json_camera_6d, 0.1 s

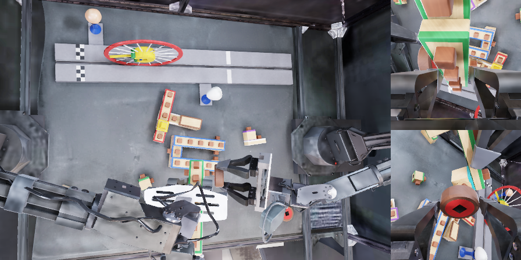R 60 105 656, -96 -11 25, -5 -82 -58, 51. L 0 112 611, 18 -9 98, -98 -4 17, 32. Camera 870, 27 -7 -96
{"right": {"position": [0.060, 0.105, 0.656], "rotation": [-0.268, 0.568, -0.778, -0.054, -0.815, -0.576], "gripper": 0.051}, "left": {"position": [0.000, 0.112, 0.611], "rotation": [-0.020, 0.995, 0.098, -0.984, -0.037, 0.174], "gripper": 0.032}}

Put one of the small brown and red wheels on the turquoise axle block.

{"right": {"position": [0.056, 0.101, 0.654], "rotation": [-0.274, 0.559, -0.783, -0.040, -0.820, -0.572], "gripper": 0.009}, "left": {"position": [0.000, 0.112, 0.611], "rotation": [-0.020, 0.995, 0.098, -0.984, -0.037, 0.174], "gripper": 0.000}}
